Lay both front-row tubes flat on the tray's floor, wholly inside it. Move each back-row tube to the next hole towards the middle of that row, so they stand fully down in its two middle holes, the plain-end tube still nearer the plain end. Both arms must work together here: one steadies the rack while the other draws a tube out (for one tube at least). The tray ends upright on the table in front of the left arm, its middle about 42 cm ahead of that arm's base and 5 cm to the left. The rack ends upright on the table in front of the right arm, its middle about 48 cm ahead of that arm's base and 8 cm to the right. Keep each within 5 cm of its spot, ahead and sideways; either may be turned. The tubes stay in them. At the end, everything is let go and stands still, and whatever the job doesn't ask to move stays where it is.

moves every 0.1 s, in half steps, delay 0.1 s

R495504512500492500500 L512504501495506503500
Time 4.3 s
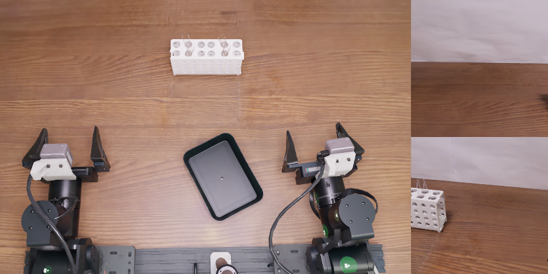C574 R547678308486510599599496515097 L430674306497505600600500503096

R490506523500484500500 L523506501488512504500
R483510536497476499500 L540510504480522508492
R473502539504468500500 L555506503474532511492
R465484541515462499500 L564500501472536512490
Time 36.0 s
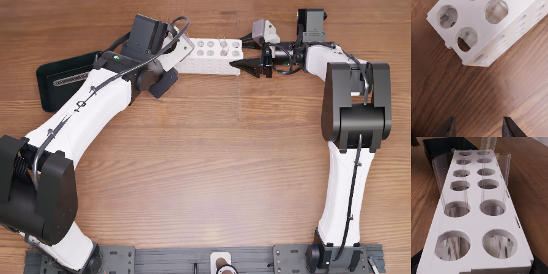C574 R510707363402516508509501600052 L473698348513586550573525437031

L600428532562462454500
L598426533564462453500
L593424531562462454500
L567426533551470460500
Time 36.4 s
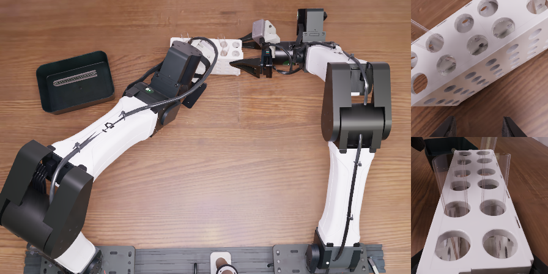C574 R510707363402516508509501600052 L488698348516571568584526453031

L555434532546472463505
L547450525540474468505
L543464518534476471500
L543468509530480475500
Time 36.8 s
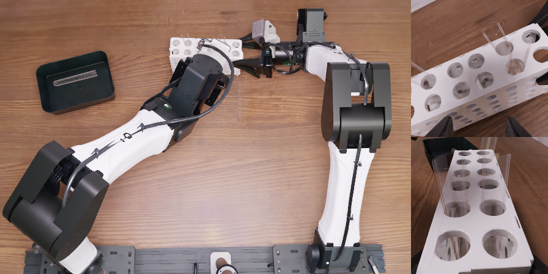C574 R510707363402516508509501600052 L496694350516558580591523465036

L532462510527484477500
L524460512525486478500
L521464510523488479500
L523468506522488482500
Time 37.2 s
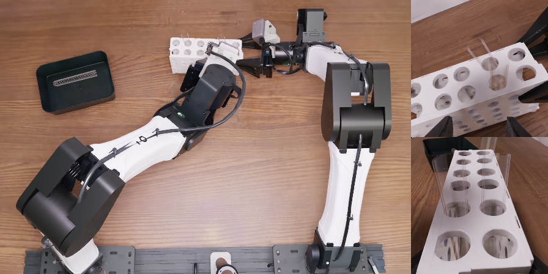C574 R510707363402516508509501600052 L500693351515550585594520472036

L527472504519490484500
L529472503519490484500
L525470505518490482500
L519466506516492483500
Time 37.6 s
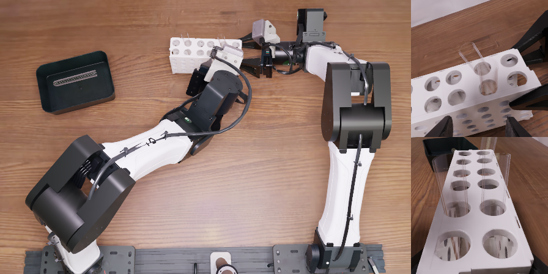C574 R510707363402516508509501600052 L502694350513547587595519475036

L514462506515494485500
L511462508515496485500
L513464507513496486500
L512466505511496487500
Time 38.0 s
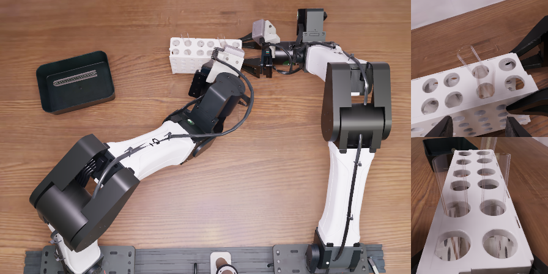C574 R510707363402516508509501600052 L503694351513545588596518477036

L511470503510496488500
L511472503509498491500
L508478503507500492500
L504482503504500495500
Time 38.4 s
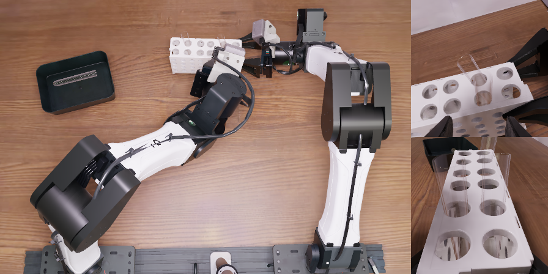C574 R510707363402516508509501600052 L504691351513542590596515479036

L503488501
L500490500
L500492500
L500492500
L500492500
L502492499
L500492500
L500492500
L500492500
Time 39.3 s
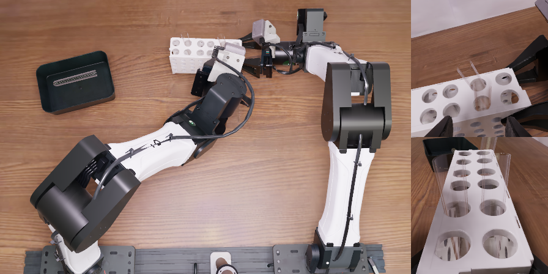C574 R510707363402516508509501600052 L504691351513541590597515479036

L500494500
hold
hold
hold
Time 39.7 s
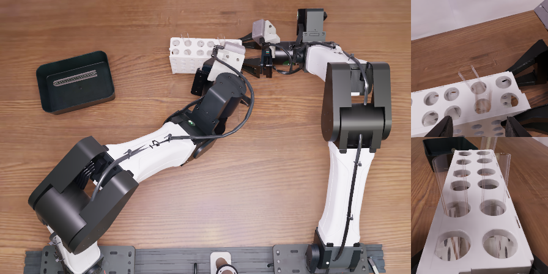C574 R510707363402516508509501600052 L504690351513540590597514479036

hold
hold
hold
hold
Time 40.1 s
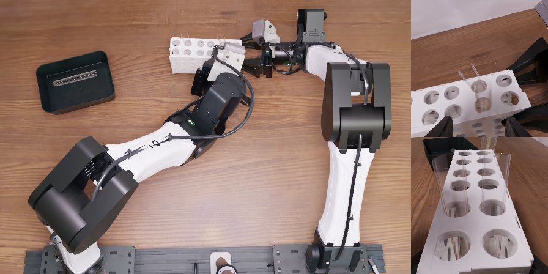C574 R510707363402516508509501600052 L504690351513541590597515479036

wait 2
L502508504505500493500
L502514508510500488500
L501526520514500479500
L499546525517502476500
L500562534511502483500
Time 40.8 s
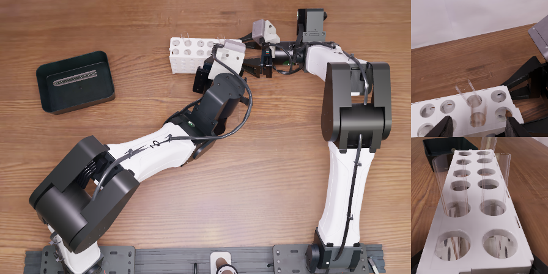C574 R510707363402516508509501600052 L506688353517532593597508479036

L500560543507500487500
L504540543506500490500
L509522543504500491500
L507514530503502494500
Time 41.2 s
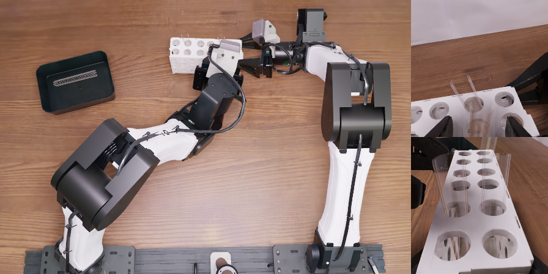C574 R510707363402516508509501600052 L506694359518529594598504480036

L502520517
L498530505
L497534504
L496536502496500502492
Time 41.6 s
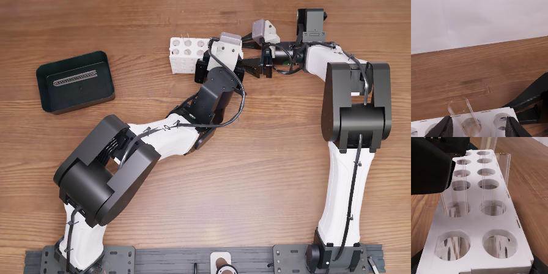C574 R510707363402516508509501600052 L506692361519527594598502480036

L496536502496500502492
L496530502496498502484
L496518502498498501484
L496504502502500499486
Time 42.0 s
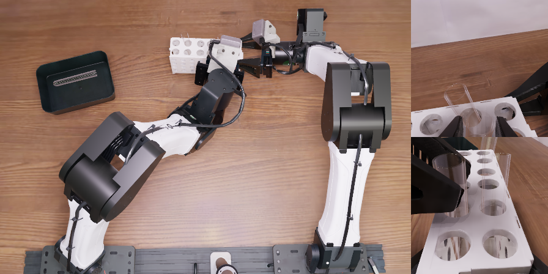C574 R510707363402516508509501600052 L506696361518529594598503480016

L498500501502500499489
L499502498500500500490
L501502497500500500494
L501502497500500500494
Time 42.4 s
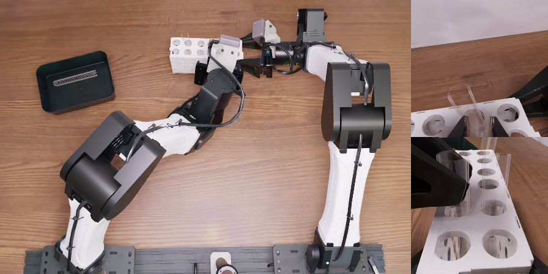C574 R510707363402516508509501600052 L506696362518528594598503480014

L501490497500500500494
L500476496
L500452496496500500490
L500426496
L501398497495500498490
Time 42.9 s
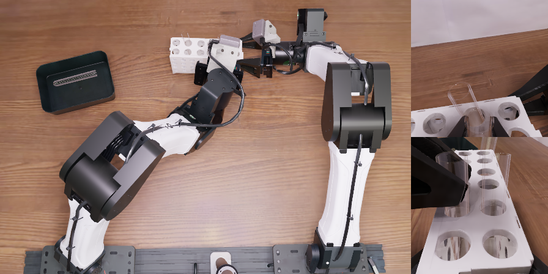C574 R510707363402516508508502600052 L506695361518531593598504480014

L503376501495500496490
L501372502
L498380496493500499490
L480396492488506506490
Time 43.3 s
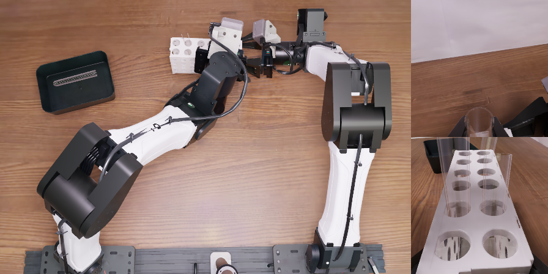C574 R510707363402516508508501600052 L507679362518531593598502480014

L462406488481510512490
L437444483473516523490
L425478478466522531490
L422510471462526535490
